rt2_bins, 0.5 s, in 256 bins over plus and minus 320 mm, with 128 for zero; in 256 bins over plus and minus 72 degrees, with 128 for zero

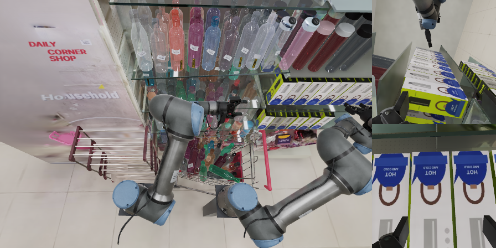R 544 -997 138, 89 0 -45, 0 100 0, 87. L 484 -336 160, 7 -99 -9, -28 6 -96, 87. Camera -105 3 1081, 46 0 -89, 2 -100 1

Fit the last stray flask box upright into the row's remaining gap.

0 120 133 132 128 128 128 0 128 128 128 128 128 128 1
